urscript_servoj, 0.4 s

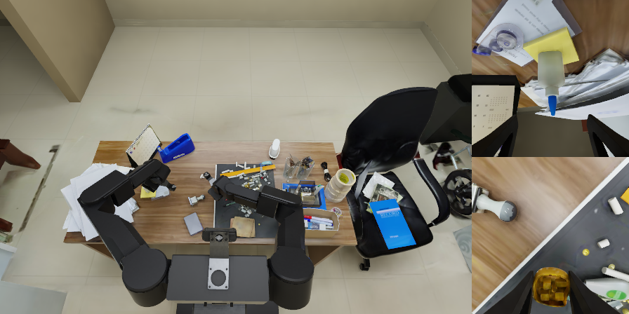R joints -53 10 80 -82 -55 -24 74, 444 47 65, 16 15 -98, 72 -70 1, 34. L joints 73 -45 -91 76 34 -69 -77, 476 379 133, 19 56 -81, -94 33 1, 68. Camera -108 -45 1263, 54 0 -84, 1 -100 0
servoj([-0.9285, 0.1793, 1.4036, -1.4310, -0.9539, -0.4191, 1.2963]) # right
rq_move(169) # right
servoj([1.2658, -0.7806, -1.5939, 1.3329, 0.5867, -1.2066, -1.3418]) # left
rq_move(81) # left

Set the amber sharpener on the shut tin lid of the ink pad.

servoj([-0.8652, -0.0135, 1.5371, -1.5276, -0.8613, -0.6934, 1.3645]) # right
rq_move(182) # right
rq_move(79) # left
